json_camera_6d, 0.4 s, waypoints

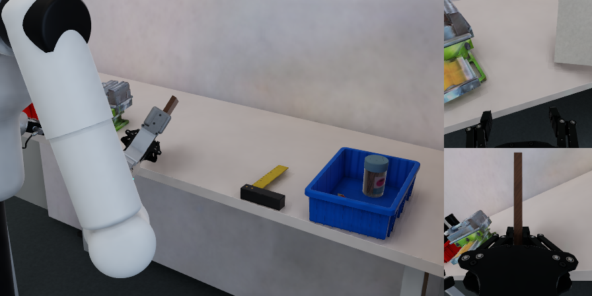R -163 -27 1338, 20 -39 90, 84 54 4, 11. L -350 -31 1429, 69 16 71, 65 30 -70, 71. Camera 609, 0 -92 -40
{"right": {"position": [-0.163, -0.027, 1.338], "rotation": [0.499, -0.750, -0.435, 0.843, 0.536, 0.043], "gripper": 0.011}, "left": {"position": [-0.350, -0.031, 1.429], "rotation": [0.327, -0.939, -0.103, 0.648, 0.302, -0.699], "gripper": 0.071}}

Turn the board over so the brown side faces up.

{"right": {"position": [-0.163, -0.042, 1.332], "rotation": [-0.137, -0.916, -0.377, 0.970, -0.048, -0.237], "gripper": 0.000}, "left": {"position": [-0.350, -0.031, 1.429], "rotation": [0.325, -0.940, -0.102, 0.649, 0.301, -0.699], "gripper": 0.072}}
